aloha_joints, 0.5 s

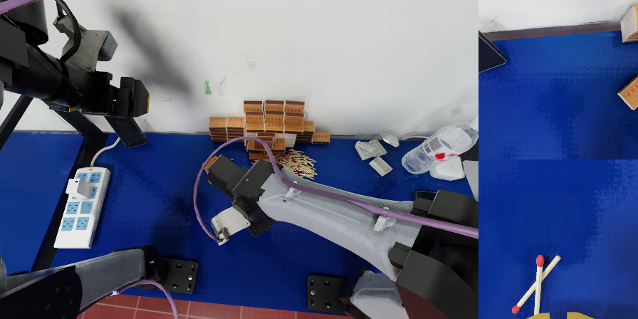R joints 57 94 57 -50 0 -69, 152 7 38, 3 5 -100, 80 59 5, 3. L joints 12 78 99 -84 7 12, 278 270 303, 47 -2 -88, -3 -100 0, 93. Camera 19 -5 628, 44 9 -89, 11 -99 -5
[0.212, 1.360, 1.723, -1.461, 0.116, 0.207, 1.00, 1.000, 1.639, 0.990, -0.868, -0.001, -1.203, 0.03]

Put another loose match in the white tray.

[0.212, 1.360, 1.723, -1.461, 0.116, 0.207, 1.00, 1.068, 1.673, 1.029, -0.886, -0.002, -1.030, 0.02]
